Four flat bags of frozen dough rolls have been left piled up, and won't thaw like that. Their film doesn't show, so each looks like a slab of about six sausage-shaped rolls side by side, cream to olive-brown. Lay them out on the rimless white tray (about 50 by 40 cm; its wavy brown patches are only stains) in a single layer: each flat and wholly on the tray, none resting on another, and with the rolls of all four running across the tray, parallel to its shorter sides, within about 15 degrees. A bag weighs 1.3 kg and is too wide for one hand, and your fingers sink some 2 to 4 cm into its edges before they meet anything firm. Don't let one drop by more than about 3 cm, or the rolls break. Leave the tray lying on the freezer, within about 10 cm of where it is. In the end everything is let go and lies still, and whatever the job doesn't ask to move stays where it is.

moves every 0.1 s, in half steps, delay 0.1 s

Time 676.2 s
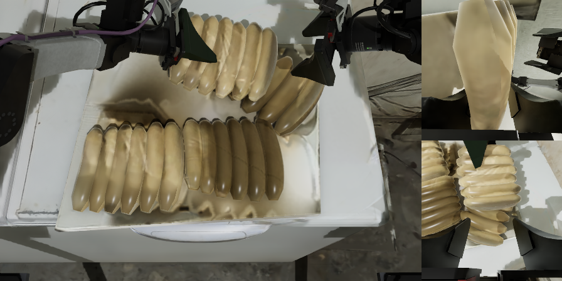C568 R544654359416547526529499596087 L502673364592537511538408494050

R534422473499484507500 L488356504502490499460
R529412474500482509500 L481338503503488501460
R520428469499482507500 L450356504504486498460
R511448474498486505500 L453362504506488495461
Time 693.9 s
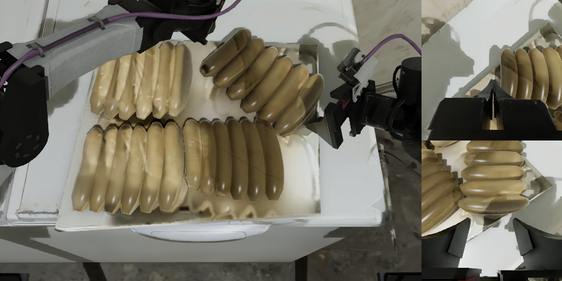C568 R557677340430550552561503579087 L503670386552561559575501434000

R483524529513498504500 L506592477491500505500
R471508535511498503500 L514570470493500504500
R454478558516500505500 L527546457492502502500
R441460581521502505500 L537536449490504498500
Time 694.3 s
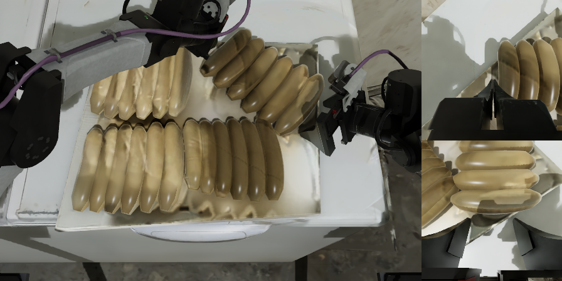C568 R555685341429550551560504580087 L505679384552563558574501432000

R451460580521504505500 L531536452488504499500
R467460571520500503500 L520542440483504502500
R483462567520494503500 L518544425476506501500
R488464567519480501500 L512544397471504504500
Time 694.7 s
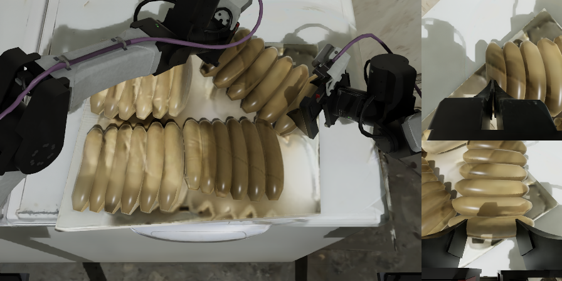C568 R547681349428545553559499581087 L510679380553562557573501431000

R484460574522466500500 L505538367465504507500
R480462574525452500500 L499534352460502510500
R476462567527442500500 L504528344457502509500
R471458553528452501500 L520528361460506505500
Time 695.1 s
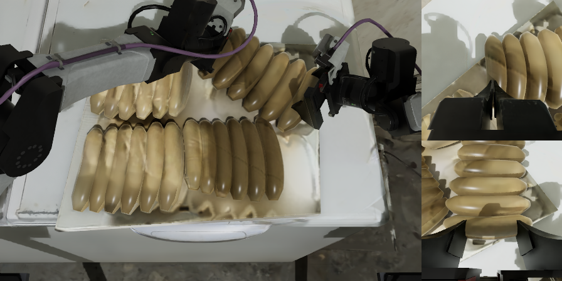C568 R549683354423547543550501587087 L505680376548564560577502437000

R464456544527446504500 L527524362459506503500
R460460536526440507500 L533520361459506503500
R454460537523430510500 L535516355456504503500
R448462530520426512500 L541512354455504501500
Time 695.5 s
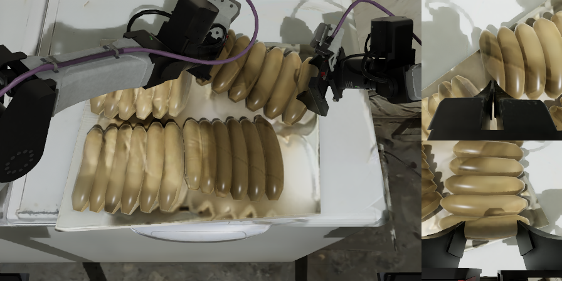C568 R550684360419550530534499594087 L502680371541569560582502443000

R441462517517426516500 L548508358456504498500
R437462504513428520500 L555502363458506497500
R438462485509440522500 L560500372462510493500
R440462472507450526500 L563496384466514491500
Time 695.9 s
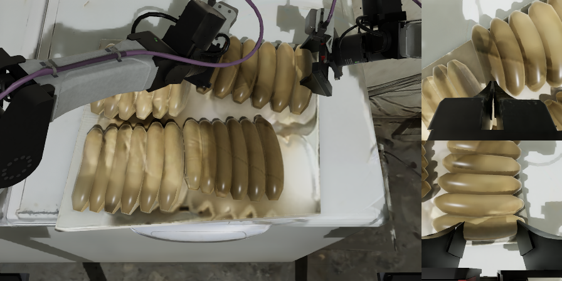C568 R549684369415552512511496599087 L499681365531575558587502451000

R455468461500464522500 L541500406472512494500
R464474458493474522500 L517506421475510500500
R493476456489480522500 L501504429477508503500
R522476459485484519500 L484504434479506507500
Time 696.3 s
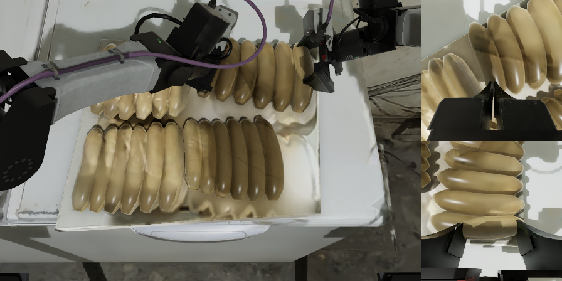C568 R549684369416553505501492600087 L499681363529577557588501453000

R544478459482488518500 L471504441480504508500
R546448467484492513500 L474464446481502507500
R547418473485496510500 L477418460486502503500
R531378477488496511500 L477368469489500501500
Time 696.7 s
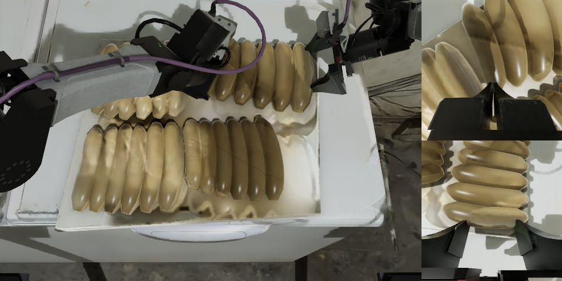C568 R555682366414550500497495600087 L497683358526582551587503451000

R518342477490496512500 L480330479494500497500
R509360477494496510500 L483362484495500496500
R505388479497498511500 L478414480493500499500
R504426478494498510500 L473472474488500504500
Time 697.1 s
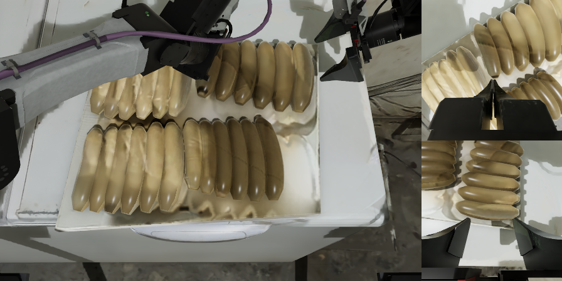C568 R558669366414550498496497600087 L498663359529579553587501451000

R504450478491500509500 L474498471486500507500
R502454483494500510500 L476498476487500505500
R502454487496500509500 L478496480488500504500
R503456489497500508500 L485492483492500502500
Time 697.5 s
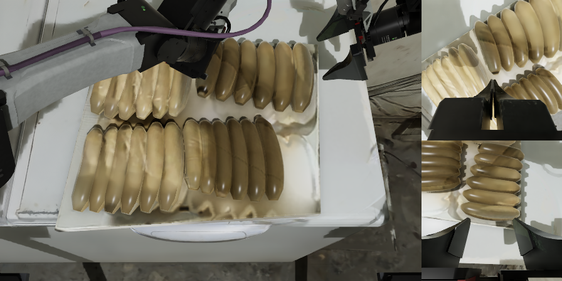C568 R558667365413549496495499600087 L496663357528582551587501450000

R501460493498500505500 L490488489
R499472494 L493486495
R497488495 L495486498
R499502494 L496494500
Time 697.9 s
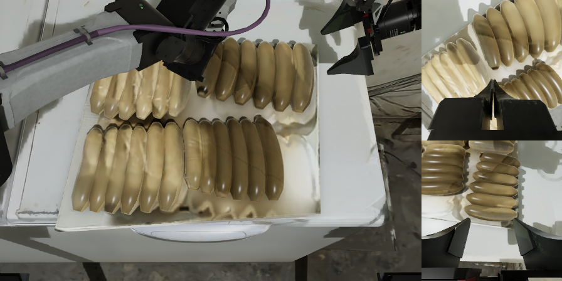C568 R558661364411546497496498600087 L495662355528583548586501450000

R500508496 L496504500
R499508498 L496512500
R499508498 L496512502
R499506498 L499508503
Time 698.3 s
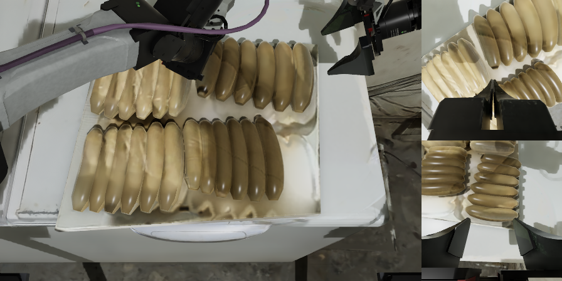C568 R558661364411546496495499600087 L495661354528583548587500450000

R500506500 L499506503
R500506500 L501506502
R500506500 L501506502
R500506500 L501504502
R499506498 L501504502
R494508505497508499500 L496482497
R488508511496516497500 L492460493
R481508519495528494500 L480436483500500500540
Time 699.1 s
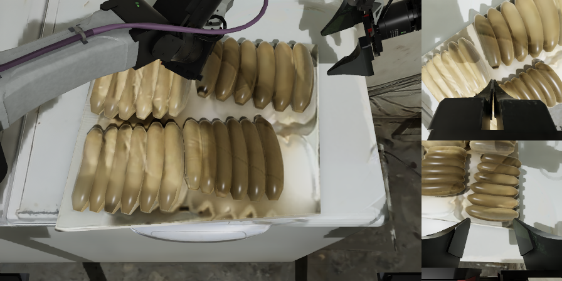C568 R558662363411546497497501600087 L494661354527583548587500450000

R474496532498534492500 L469410475502500499540
R470490543503534492500 L466396475503500496540
R470490551504538491500 L455404465503500496540
R476496553502542490500 L442428454500500500540
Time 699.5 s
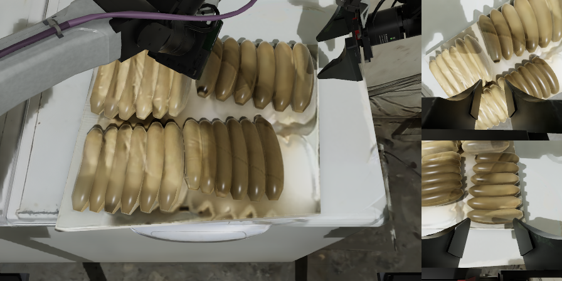C568 R554663363413549505510507599087 L491650352528582549587500451053

R478498552500542491500 L439452448496500505524
R477494555503542492500 L439454448496502505507
R477490555503544492500 L440450450
R478490552504542491500 L438450451
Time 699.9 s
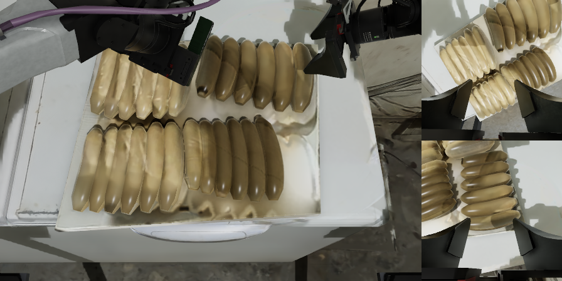C568 R551665367417553517527511596087 L482642345528583549588500452086

R474488554504548491500 L446452456
R471488558503554489500 L455458461
R469488561503560489500 L469476471
R469486566503562489500 L481490481497506504500
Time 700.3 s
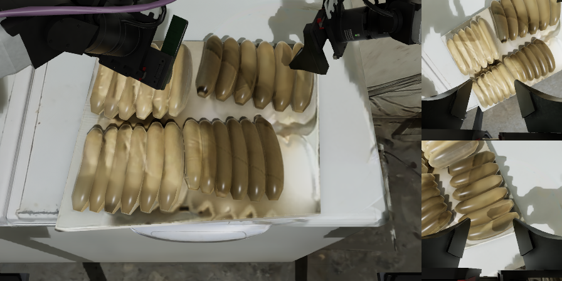C568 R546667370425559529545513588087 L474634339528582550588499453086

R473484568503564489500 L490498489498506505500
R474484572503566489500 L493500490498504505500
R474482579506568490500 L494498492500504504500
R472488580506568490500 L495498494
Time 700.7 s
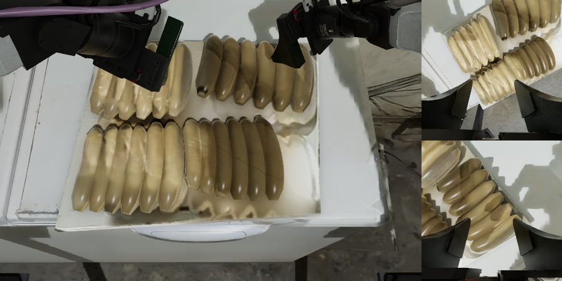C568 R540666374439566543566513574087 L473634338528583549588499453086

R474508572502568490500 L496496493
R480526565494568489500 L497496495
R484534556491570487500 L498496496
R485534553490570485500 L501496497
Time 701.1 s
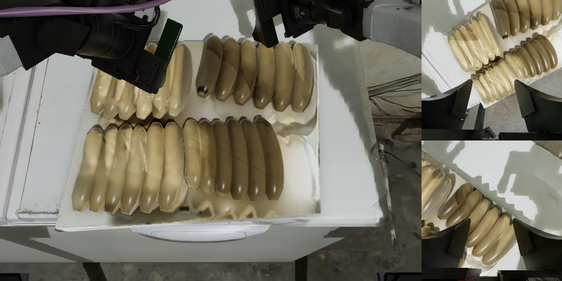C568 R532663382454568557583510555087 L473634338527583548587500451086

R486532550490570485500
R487534545490570485500
R495544539490568485500
R501554533489568483500
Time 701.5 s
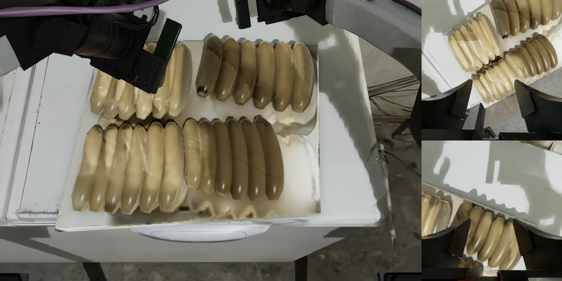C568 R525663390473572563595508531087 L472633338527583548587500451086

R511580530490552485500
R517604529493538486500
R528598515493526486500
R524594517499518489500
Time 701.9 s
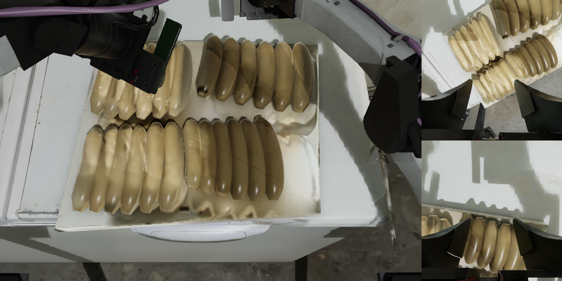C568 R523671394488576563599506512087 L472633338527583548587500451086

R519586519503514492500
R513566516509512495500
R509560509509512495500
R504560487502508495500
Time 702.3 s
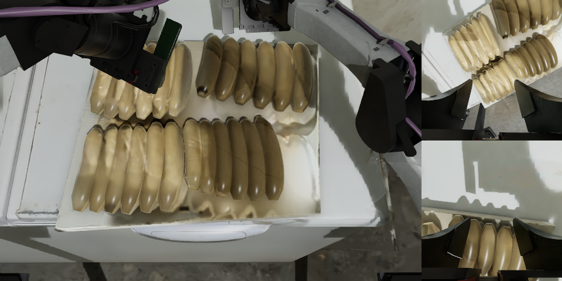C568 R524680394491578562599505509087 L472633338527583548587500451086

R500554457491502491500
R495558435482498487500
R490568415476494485500
R489570406473492483500
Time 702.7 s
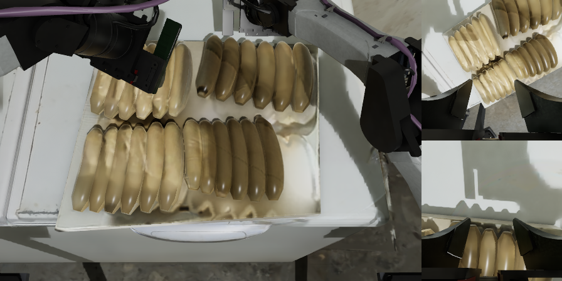C568 R524682394491576564600507506087 L472633338527583548587500451086

R487572396470490482500
R487572394469488480500
R487572392469486480500
R491560414476488481500
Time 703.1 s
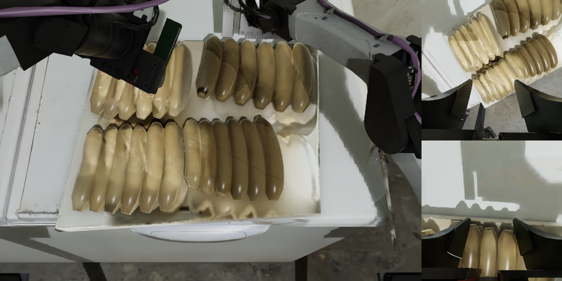C568 R524681393492575566600508503087 L472633338527583548587500451086

R496548441482492482500
R504532469487494484500
R509516491494496485500
R511510499497498486500
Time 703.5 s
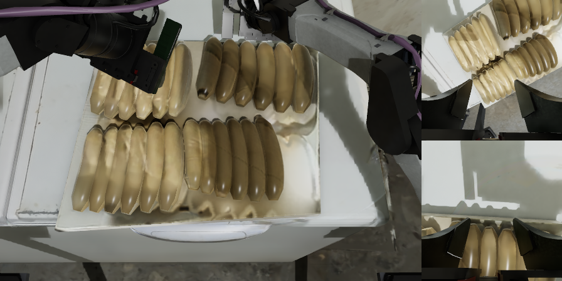C568 R524681392492575566600508503087 L472633338527583548587500451086

R509486495497498486500
R507470492496498488500
R504456491500500491500
R501460497503500494500
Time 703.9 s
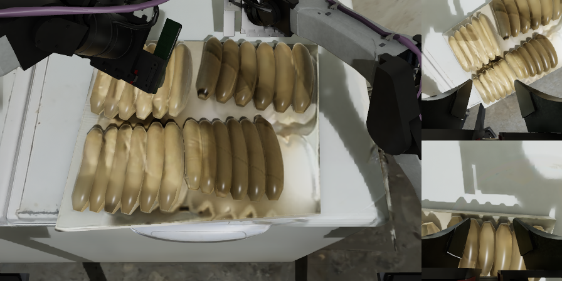C568 R525678390494578563600504505087 L472633338527583548587500451086

R501452497506500495500
R500440496507500496500
R499434494507500496500
R499434494507502496500
